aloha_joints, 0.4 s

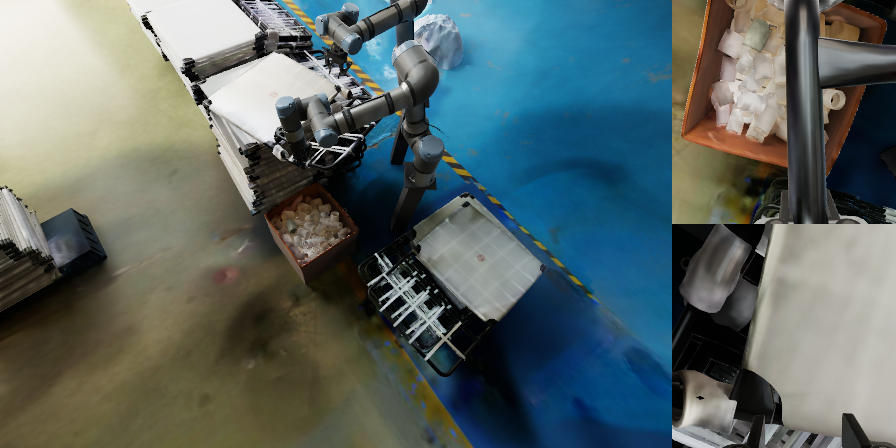R joints -50 -110 -75 -256 -83 147, 476 -112 869, 21 1 -98, 93 -32 19, 48. L joints -67 -108 -86 -83 99 55, 571 430 818, -16 11 -98, -54 -84 0, 19. Camera 388 1268 1934, 2 -45 -89, -100 -7 2
[-1.176, -1.883, -1.500, -1.441, 1.736, 0.953, 0.21, -0.876, -1.912, -1.313, -4.459, -1.448, 2.574, 0.55]

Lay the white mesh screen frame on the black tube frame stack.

[-1.176, -1.883, -1.500, -1.441, 1.736, 0.953, 0.00, -0.697, -2.083, -1.219, -4.675, -1.607, 3.006, 0.55]
